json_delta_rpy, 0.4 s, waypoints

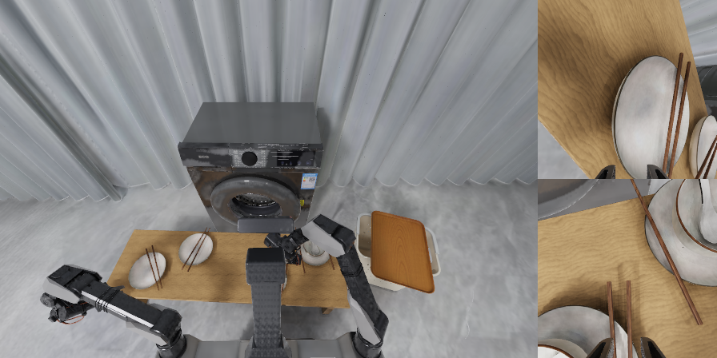R 259 -83 424, 16 -4 -99, -26 -97 0, 14. L 155 665 383, 54 -41 -73, 58 -44 68, 17. Camera -90 -29 1393, 66 2 -75, 0 -100 -3

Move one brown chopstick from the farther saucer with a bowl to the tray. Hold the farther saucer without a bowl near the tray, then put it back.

{"right": {"rotation": {"roll": 0.1, "pitch": 0.0, "yaw": 0.0}}, "left": {"position": {"x": -8.8, "y": 18.1, "z": -9.3}, "rotation": {"roll": -1.6, "pitch": -1.4, "yaw": 4.0}, "grip": 0.18}}
